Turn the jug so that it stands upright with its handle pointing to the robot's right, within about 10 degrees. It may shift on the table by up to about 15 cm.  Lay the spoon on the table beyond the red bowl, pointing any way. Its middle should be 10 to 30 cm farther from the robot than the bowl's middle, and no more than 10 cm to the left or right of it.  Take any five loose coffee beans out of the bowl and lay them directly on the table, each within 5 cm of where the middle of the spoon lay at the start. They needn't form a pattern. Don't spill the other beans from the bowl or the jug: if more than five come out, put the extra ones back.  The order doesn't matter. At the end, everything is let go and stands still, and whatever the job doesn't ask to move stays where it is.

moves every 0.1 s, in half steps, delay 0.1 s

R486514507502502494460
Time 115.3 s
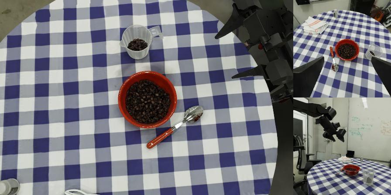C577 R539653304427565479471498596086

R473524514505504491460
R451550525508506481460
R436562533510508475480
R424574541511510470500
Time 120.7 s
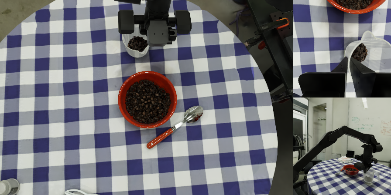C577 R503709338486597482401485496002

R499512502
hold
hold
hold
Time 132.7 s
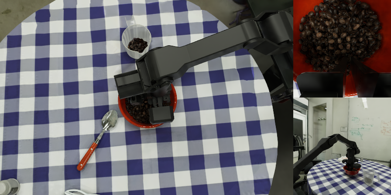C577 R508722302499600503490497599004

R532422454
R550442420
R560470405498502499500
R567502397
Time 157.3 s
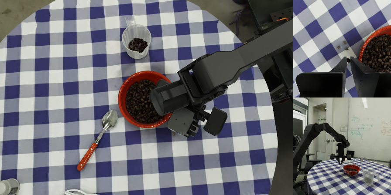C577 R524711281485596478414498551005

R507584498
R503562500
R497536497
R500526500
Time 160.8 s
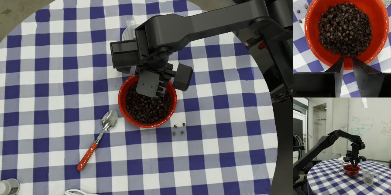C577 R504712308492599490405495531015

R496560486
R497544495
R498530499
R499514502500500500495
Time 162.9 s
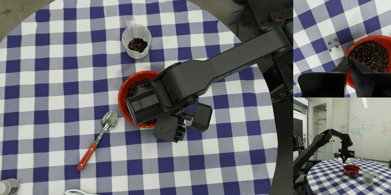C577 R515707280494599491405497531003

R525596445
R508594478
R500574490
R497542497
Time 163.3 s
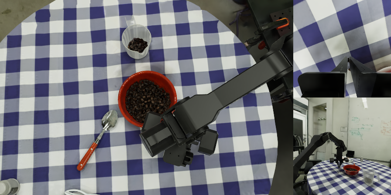C577 R520723270493599491405497531003

R500530500
R498512499
R501506498
hold
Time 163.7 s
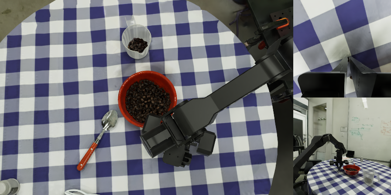C577 R520728270493599491405496532002

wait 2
R502500501498500499514
R500500503498500499514
R500480500500500500509
R500460500
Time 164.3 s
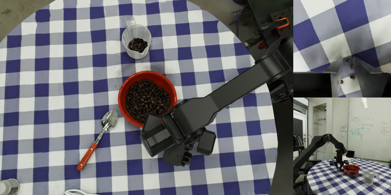C577 R520728270493599491405497532017

R506426502
R512404507
R533400520486518507535
R551406532471536513535
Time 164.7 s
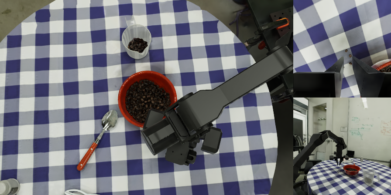C577 R522712271492599490406496533021

R563424539467544515522
R562432538470542514500
R550452528477530509500
R533468520485520506500
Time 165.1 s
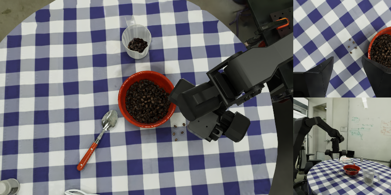C577 R533697278477594476419496559050

R515484507493508502500
R506496502
hold
hold
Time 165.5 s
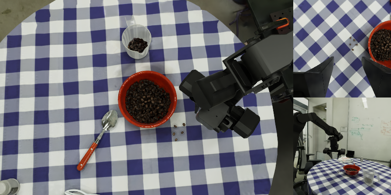C577 R536694279474593473424497564050

hold
hold
hold
hold
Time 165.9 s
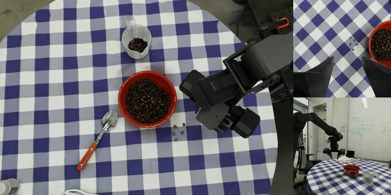C577 R536694279474593473423498564050

hold
hold
hold
hold
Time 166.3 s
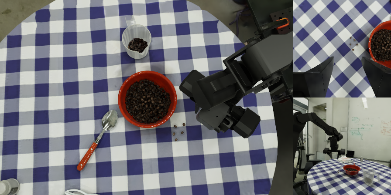C577 R536694279474593473423498564050

hold
hold
hold
hold
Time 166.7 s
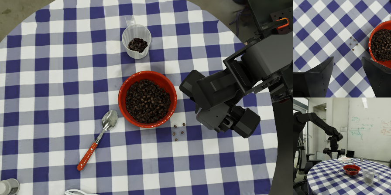C577 R536694279474593473423498564050

done
